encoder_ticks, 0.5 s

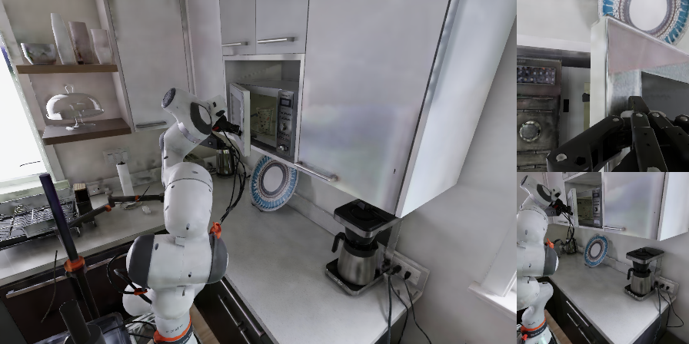R joints 80 -50 -20 -114 -61 110 46, 425 191 626, 85 18 -49, -21 98 0, 0. Camera -135 -655 897, 56 72 -40, 79 -62 0
2963,1477,1819,750,1359,3299,2566,0

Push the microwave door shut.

2999,1524,1699,830,1340,3374,2501,0
